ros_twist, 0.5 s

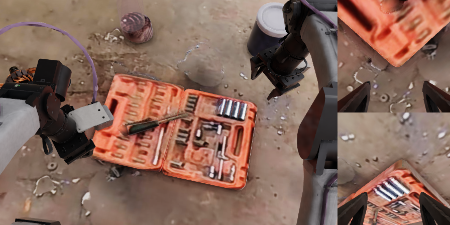R 442 -177 102, -9 22 -97, -76 -64 -8, 61. L 233 233 97, 12 -14 -98, -76 -65 0, 60. Camera -17 -6 792, 45 7 -89, 14 -99 0

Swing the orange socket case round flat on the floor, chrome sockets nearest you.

right_twist: {linear: {x: -0.001, y: -0.001, z: -0.123}, angular: {x: -0.01, y: 0.11, z: 0.00}}
right_gripper: {position: 0.060}
left_twist: {linear: {x: -0.016, y: 0.005, z: -0.123}, angular: {x: 0.02, y: 0.03, z: 0.00}}
left_gripper: {position: 0.060}
